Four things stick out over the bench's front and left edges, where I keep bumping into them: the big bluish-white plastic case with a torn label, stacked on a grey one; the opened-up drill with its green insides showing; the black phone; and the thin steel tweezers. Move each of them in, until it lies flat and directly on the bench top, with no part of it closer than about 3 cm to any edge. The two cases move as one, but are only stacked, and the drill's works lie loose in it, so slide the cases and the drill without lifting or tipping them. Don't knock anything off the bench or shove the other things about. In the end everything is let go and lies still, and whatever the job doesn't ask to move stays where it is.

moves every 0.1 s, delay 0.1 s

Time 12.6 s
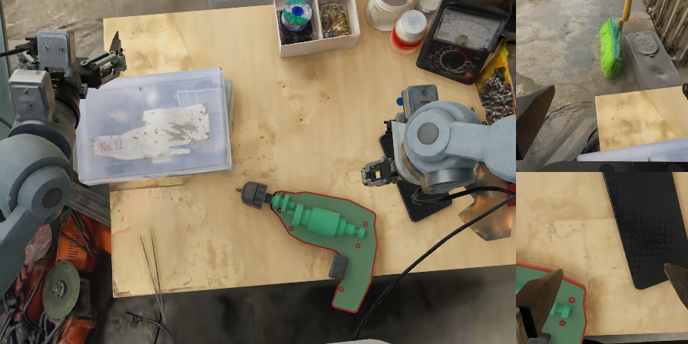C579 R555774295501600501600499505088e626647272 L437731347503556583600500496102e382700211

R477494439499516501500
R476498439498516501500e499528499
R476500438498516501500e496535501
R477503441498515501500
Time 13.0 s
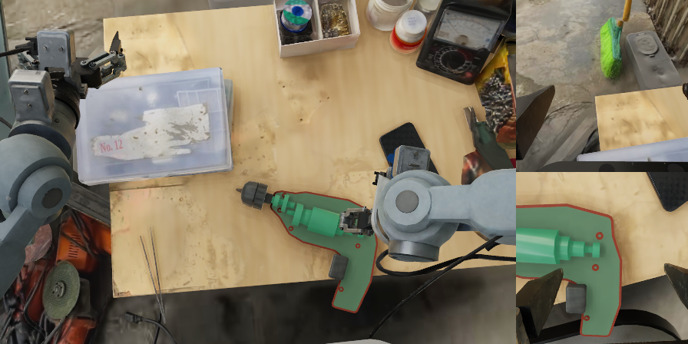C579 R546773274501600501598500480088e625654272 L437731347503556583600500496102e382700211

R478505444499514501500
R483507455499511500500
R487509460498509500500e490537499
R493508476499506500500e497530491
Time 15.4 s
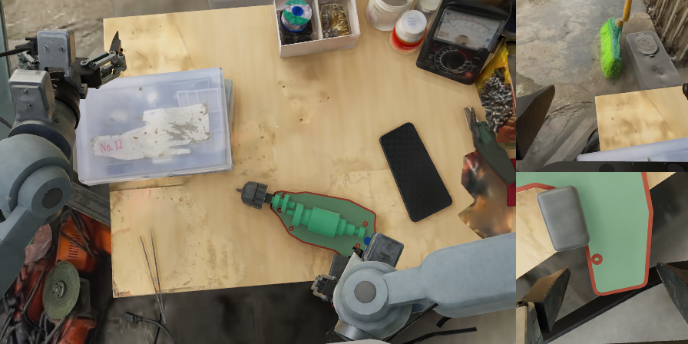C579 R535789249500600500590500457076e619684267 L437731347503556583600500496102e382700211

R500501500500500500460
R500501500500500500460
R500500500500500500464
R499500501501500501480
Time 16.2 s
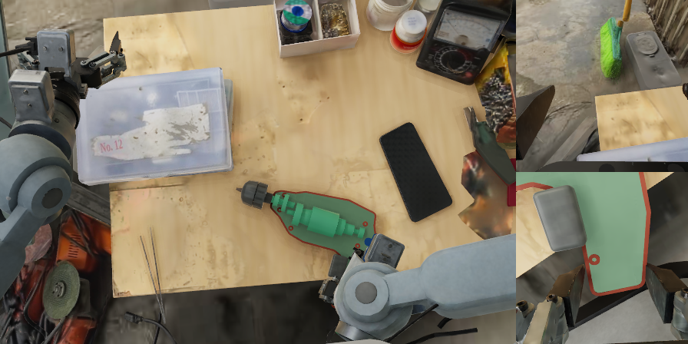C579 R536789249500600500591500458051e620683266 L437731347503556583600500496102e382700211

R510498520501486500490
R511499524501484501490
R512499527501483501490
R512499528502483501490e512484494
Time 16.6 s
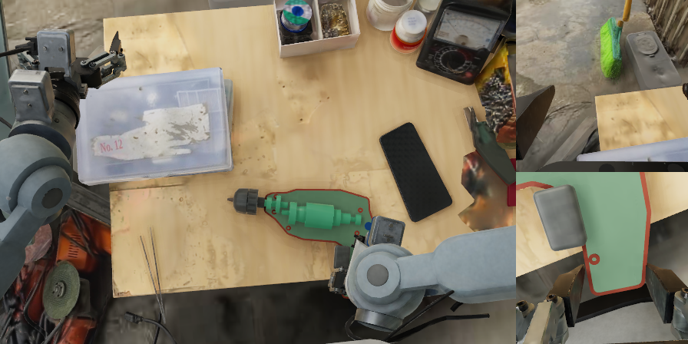C579 R540789255500600498598499478051e623677266 L437731347503556583600500496102e382700211

R512499528502484500490e511486493
R512499527502484500490
R512499529502484501490
R513499528501484501490
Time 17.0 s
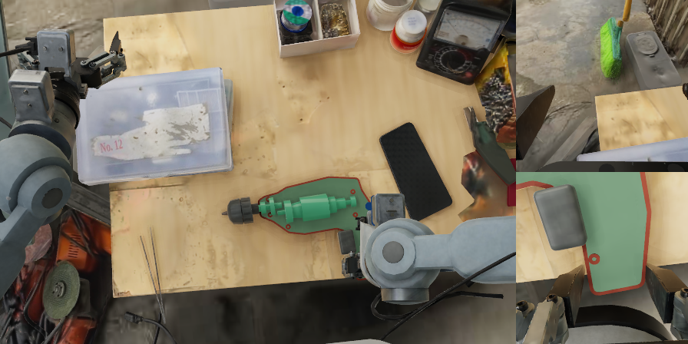C579 R546789263500600499600500503051e627672264 L437731347503556583600500496102e382700211

R513499526501485500490
R511499525502488500490
R510499521502491500490
R506499514502495500490
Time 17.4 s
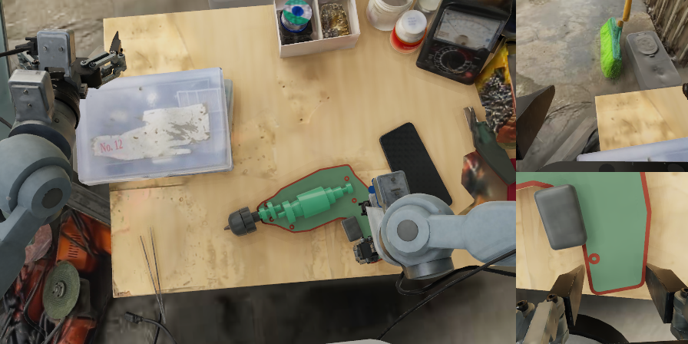C579 R550789270499600499597501524051e629667263 L437731347503556583600500496102e382700211

R505499512501496500490
R506499511501495500490
R506499511501496499490
R505499510501496499490
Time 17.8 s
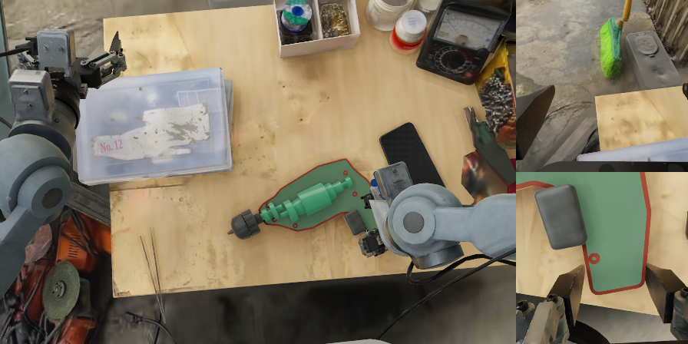C579 R552788273499600499595501531051e629665263 L437731347503556583600500496102e382700211

R505499510501496500490
R506500510501496500490
R506500508501496499490
R504500506
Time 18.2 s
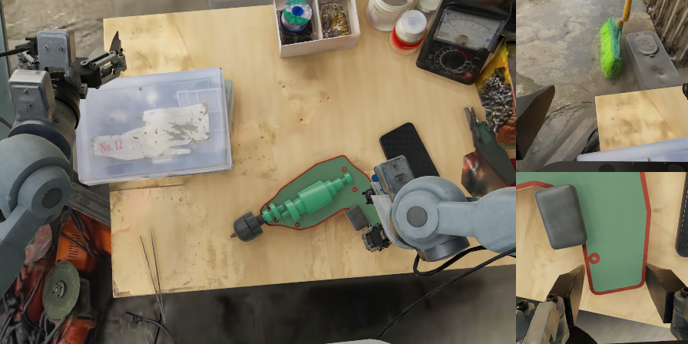C579 R553788276499600500593501537051e630664263 L437731347503556583600500496102e382700211

R503500503
R503500503
R503500503
R503500503
R503500503
R503500503
R502500502
R502500502
R502500502
R502500502
R502500501
R502500501
R502500501
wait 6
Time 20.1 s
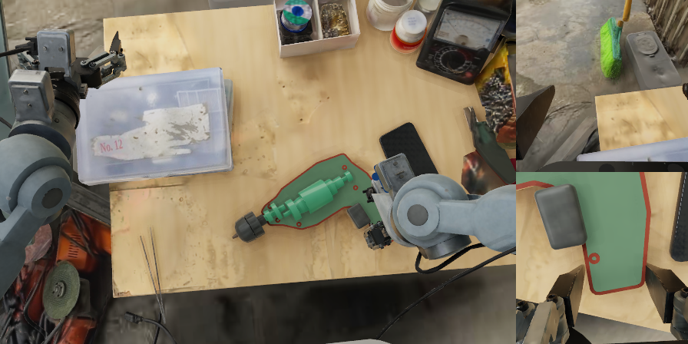C579 R554788277500600500592500539051e630664263 L437731347503556583600500496102e382700211

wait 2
R500500500500500501516 L501503499498503502500
R500500500500500501516 L501506499496506504500
R498499499499500501513 L500512498493514509500e478466512
R494499496 L500518497490520513500e474456518
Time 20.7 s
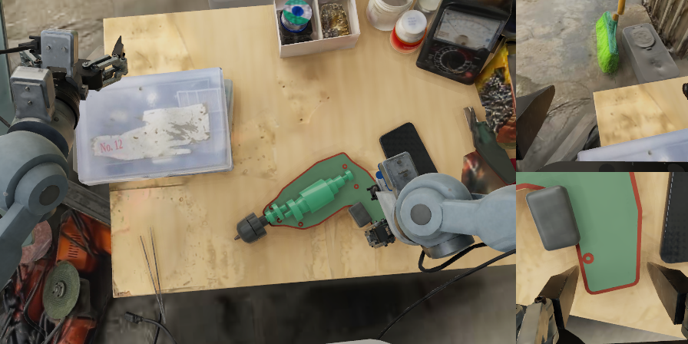C579 R556788278501600501592499538063e630663262 L439733346507559580599504488102e380697213

R494494496e498493506 L494521495487523517500
R494488496e499490504 L497523495486524517500
R496474496 L492522495486525518500
R500463495 L490523494485526519500e489425547
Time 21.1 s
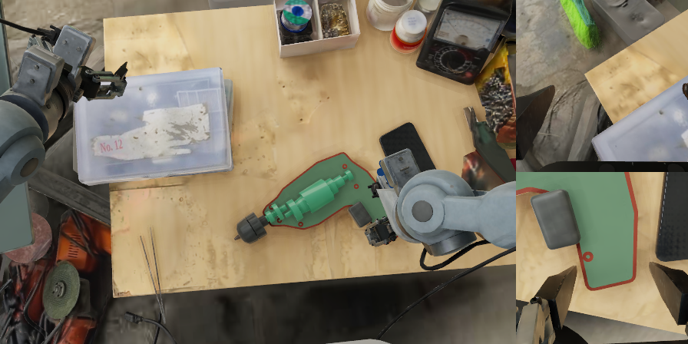C579 R556785278501600501592499538065e631660262 L440742344518574565587519454102e371676224

R510463499 L486524493485527520500e498430549
R518466502 L482525492484529521500e506440549
R520475501 L480524492483530522500e513452548
R515480501 L478520495485526520500
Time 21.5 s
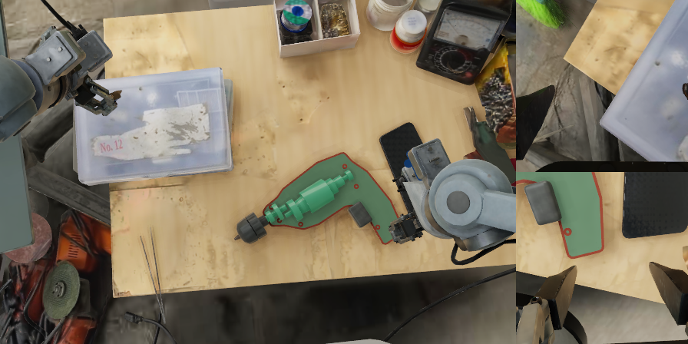C579 R565772279501600500592499538065e637652251 L438752339518590541556525421102e371654241

R507487499 L483519494487524517500
R502490499 L483519493487525517500
R497495496 L482517493486525517500e531471545
R496498496 L482516493486525517500e536473546
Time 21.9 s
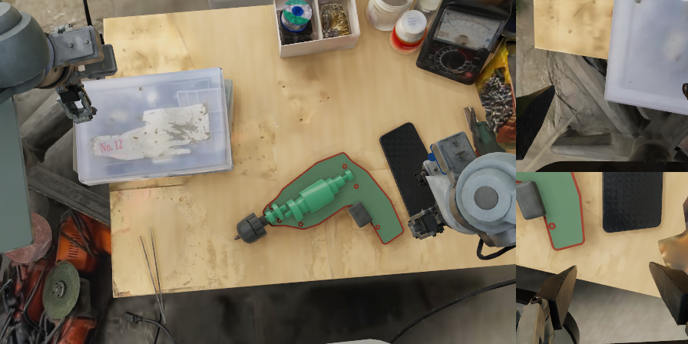C579 R570767280501600501593499538065e640648243 L432760335505598518516517403102e381643258

R494500495 L478513494487524518500
R494500495 L478513493487523516500
R494500495 L482509495490519513500
R494500496 L484506497492515511500
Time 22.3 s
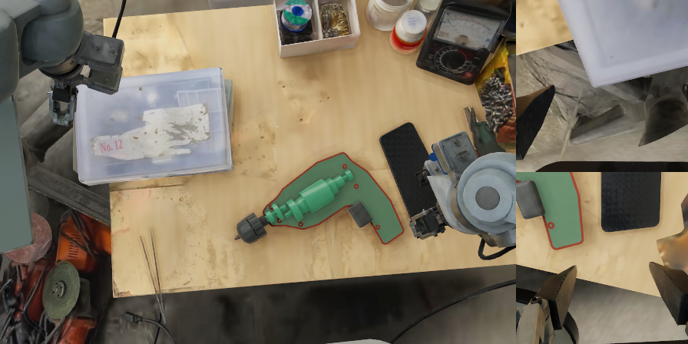C579 R570767280501600501593499538065e640647243 L425766332485599502480499402102e394636273

R494500496 L490503498495510507500
R496500496e498494506 L494502499497506504500
R496500497e498494506 L496501499498502502500
R497499498
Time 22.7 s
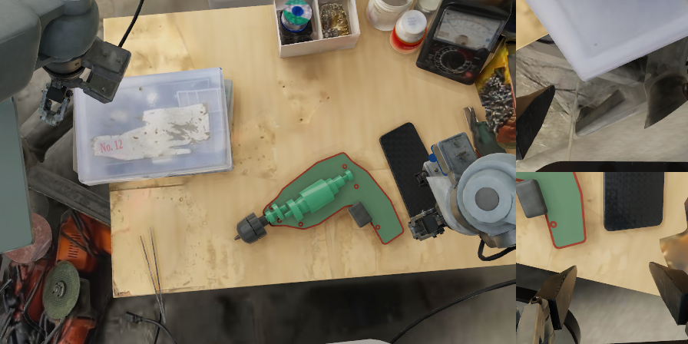C579 R569767279500600501593499538065e640646244 L422767331476597498468490406102e400635277

R496500498
R496500497
R496500497
R496500497
R496500497
R496500497
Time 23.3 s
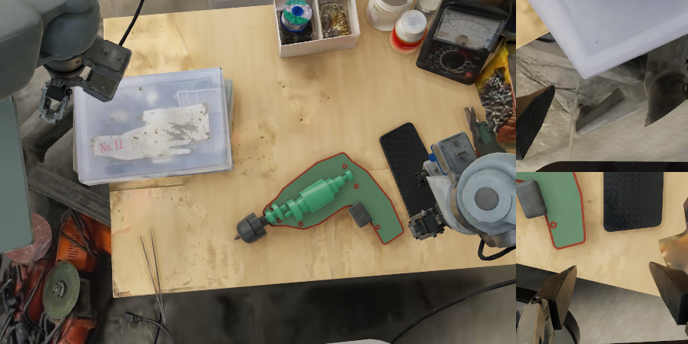C579 R569767279500600501592499538065e640646244 L421767331476597497468489406102e401635278

R497500497
R499500498
hold
hold
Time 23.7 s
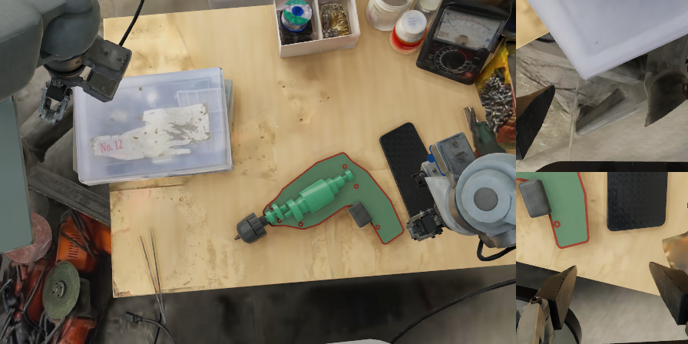C579 R568766279500600500592500538065e640646245 L421767331476597497468489406102e401635278

hold
L498505500
L497511500500500499500
L494524500501501498500
L491534500501501497500
L491539498500500496500
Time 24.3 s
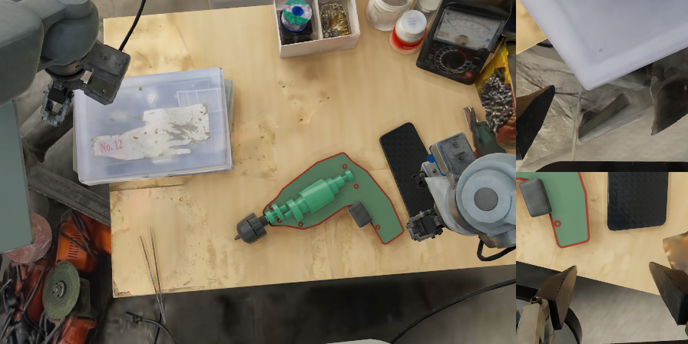C579 R568766279500600500592500538065e640646245 L421774332478598498466491406102e401639278

L494539499500499497500
L499530500501499497500
L504523501501500496500
L511511504501500497500
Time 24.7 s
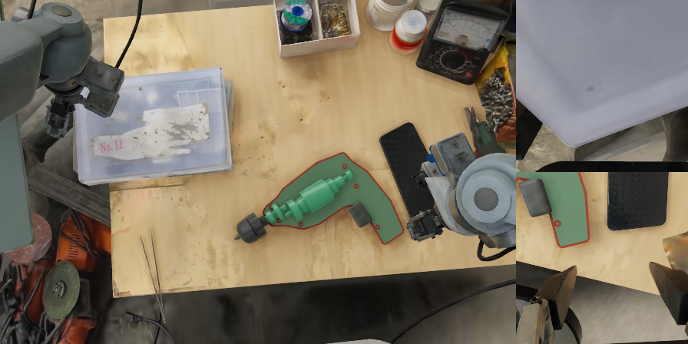C579 R568766279500600500592500538065e640646245 L420788331483598498466492406102e401648279

L514504504
L525500506
L531500506
L538500506
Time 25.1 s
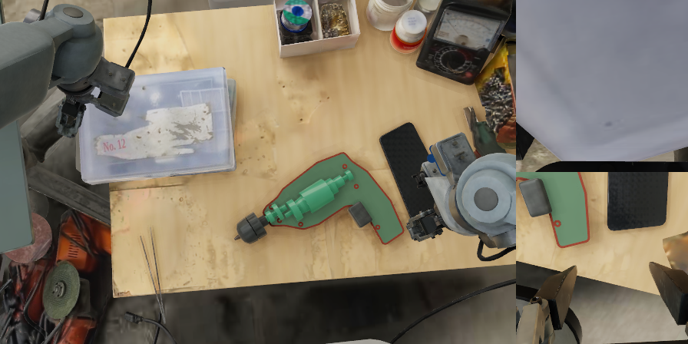C579 R568766279500600500592500538065e640646245 L425790332483599499467493406102e403650281

L539500505
L535500505
L534500505
L529500504
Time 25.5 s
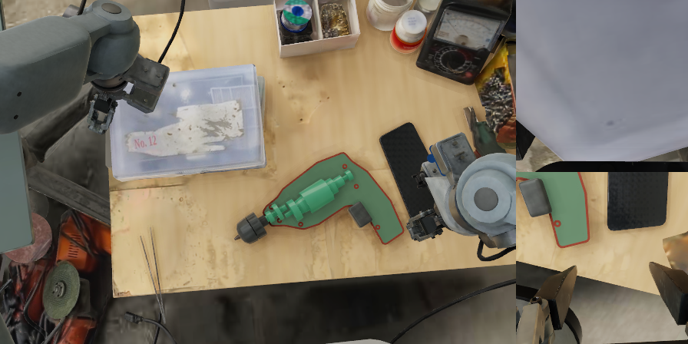C579 R568766279500600500592500538065e640646245 L437790333483599499467493406102e409651284

L524500503
L516500502
L513500502
L509500501e499504499
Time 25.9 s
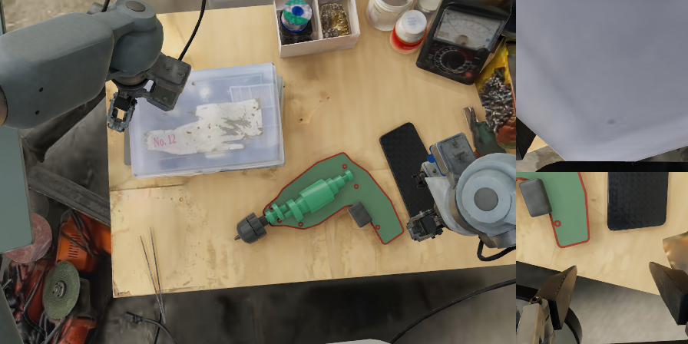C579 R568766279500600500592500538065e640646245 L444790334484599499466493406102e413653286

L506500501e498504498
L505500500
L502500500
L502500500
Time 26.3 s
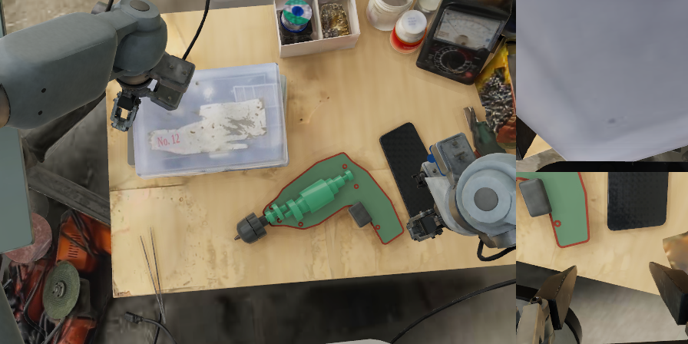C579 R568766279500600500592500538065e640646245 L446790334484599499466493406102e413653286

L503500500
L503500500
L503500500
L503500500
L502500500
L502500500
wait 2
L496496501
L489492501
L474484499501494499500
L461479498501488500500
L467481482502477500500
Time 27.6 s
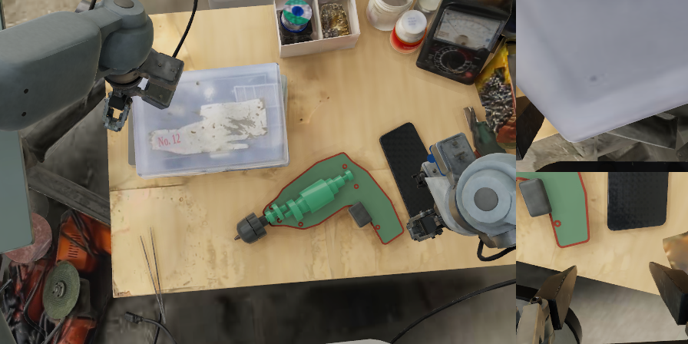C579 R568766279500600500592500538065e640646245 L441786334486599498471494405102e408651283

L481486466503470500500
L495491453502469499500
L503493451501469499500
L509495451501469498500e514446508
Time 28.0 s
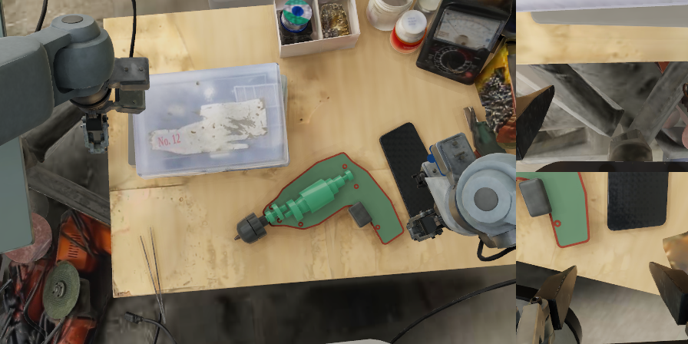C579 R568766279500600500592500538065e640646245 L434781321489599496512498401102e395647274

L500493452502466502500e523438513
L496493446502461503500e509456501
L498495440502459503500e491477488
L503496437502458503500e480493480
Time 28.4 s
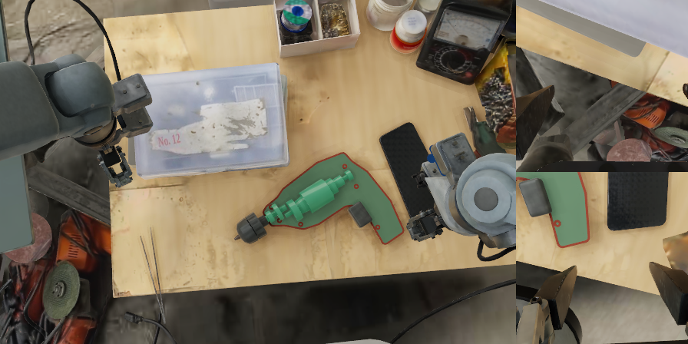C579 R568766279500600500592500538065e640646245 L439780306494600496551499414102e397635275

L509497437501461501500
L515498443501465499500
L518500450501468498500e487506487
L520502453501468498500e490510490
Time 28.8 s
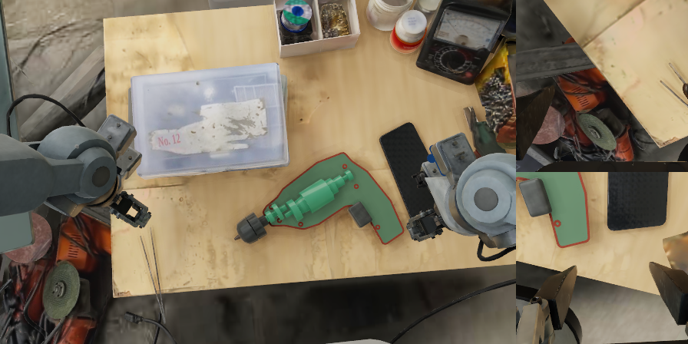C579 R568766279500600500592500538065e640646245 L442779285496600496589502454102e389636267

L519503454501469499500
L521505456501470499500
L523506460501472499500
L521506468501477498500e492531491
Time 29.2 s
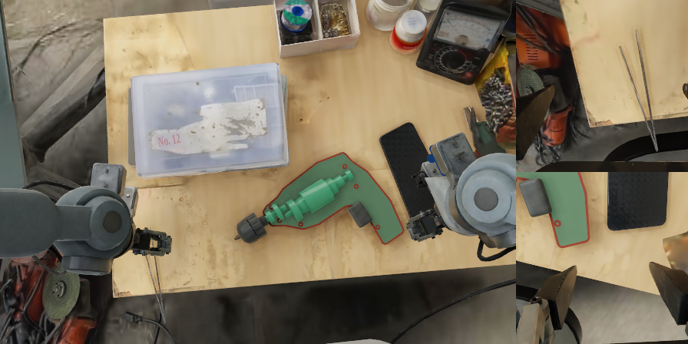C579 R568766279500600500592500538065e640646245 L449781269498600498600502499102e385642264

L519507475501481498500e493531491
L513506485500487499500
L509504491500493500500
L504502499500497500500
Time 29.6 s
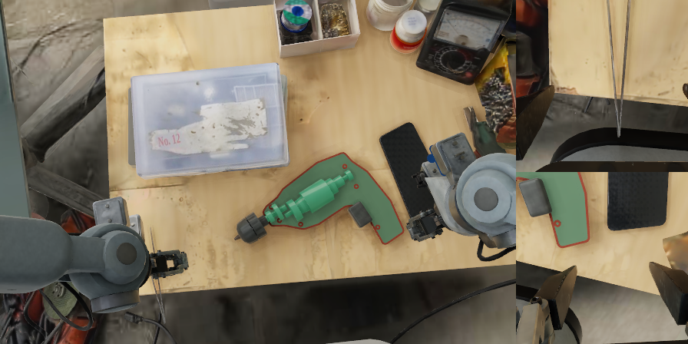C579 R568766279500600500592500538065e640646245 L455783260500600499597500522102e383652262

L502501499e498504497
Le498503496
L498501501
L498501501
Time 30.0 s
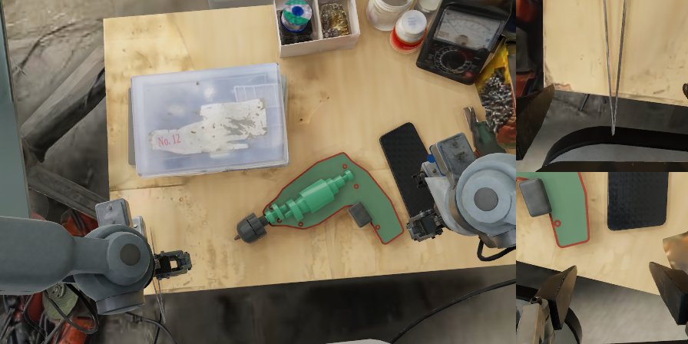C579 R568766279500600500592500538065e640646245 L456783259500600499597500524102e383654262

L498501501
L498501502
L498501502
L498500501
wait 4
L500506500501500500460
L500511500501500500460
L500513497500500500460
